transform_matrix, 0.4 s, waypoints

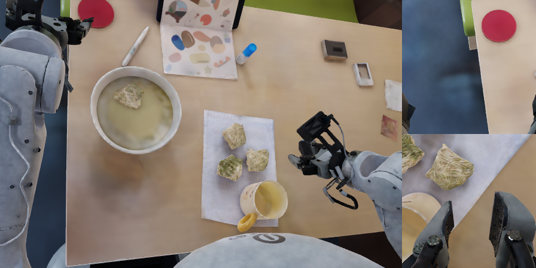R 293 -309 143, 40 22 -89, 53 -85 3, 35. L 561 237 216, 82 -13 -56, -15 -99 0, 120. Camera 158 205 836, 24 -35 -90, -9 -94 34
right matrix: 0.748 0.529 0.400 0.293 0.481 -0.848 0.223 -0.309 0.457 0.026 -0.889 0.143; gripper: 0.035
left matrix: 0.556 -0.154 0.817 0.561 -0.090 -0.988 -0.126 0.237 0.826 -0.003 -0.563 0.216; gripper: 0.120

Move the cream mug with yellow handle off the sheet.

right matrix: 0.745 0.636 0.199 0.219 0.615 -0.771 0.163 -0.290 0.257 0.001 -0.966 0.122
